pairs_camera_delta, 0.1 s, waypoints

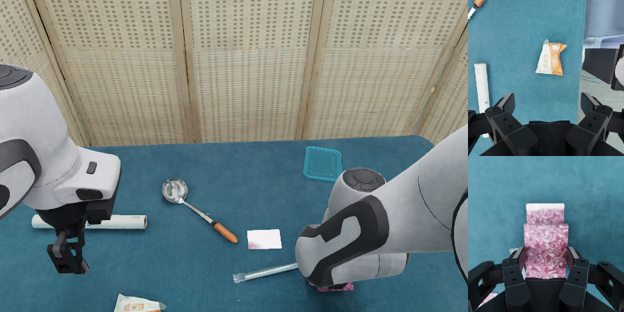R 220 269 836, 0 70 71, 3 71 -70, 53. L -245 148 601, 0 70 71, 4 71 -70, 85. Camera 835, -1 -70 -71

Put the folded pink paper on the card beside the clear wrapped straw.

R: position x=+12 y=-1 z=+6 rotation rx=+0.2 ry=-0.4 rz=-0.4 grip=-10 | L: position x=+1 y=+0 z=+0 rotation rx=+0.0 ry=+0.0 rz=+0.1 grip=+1
